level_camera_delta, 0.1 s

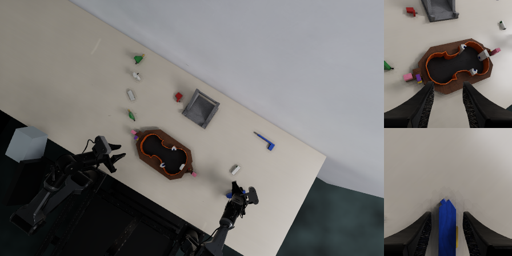R 245 1274 -233, 33 94 10, 27 1 -96, 40. L -319 1061 -12, 65 73 21, 54 -25 -80, 38. Camera 1314, -1 100 8, 100 1 0

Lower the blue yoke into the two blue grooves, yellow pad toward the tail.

R502506500500500500499 L500500500500500500499
